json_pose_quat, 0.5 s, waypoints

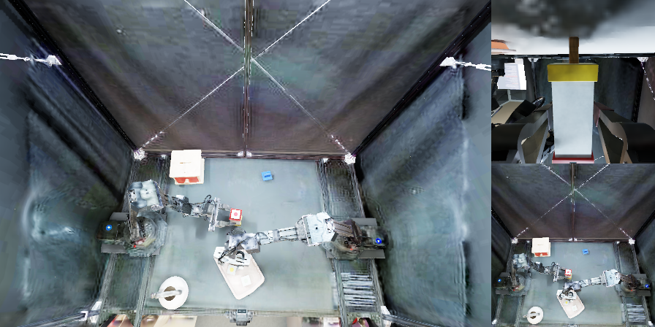R -137 54 44, -34 7 -94, 22 98 0, 53. L 67 45 85, -14 -99 -10, 99 -14 1, 43. Camera -175 8 1144, 44 -1 -90, 1 -100 2
{"right": {"position": [-0.137, 0.054, 0.044], "rotation": [0.175, -0.109, -0.978, -0.018], "gripper": 0.053}, "left": {"position": [0.067, 0.045, 0.085], "rotation": [0.443, 0.561, 0.485, -0.504], "gripper": 0.043}}

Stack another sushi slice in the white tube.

{"right": {"position": [-0.146, 0.049, 0.023], "rotation": [0.179, -0.112, -0.977, -0.014], "gripper": 0.054}, "left": {"gripper": 0.000}}
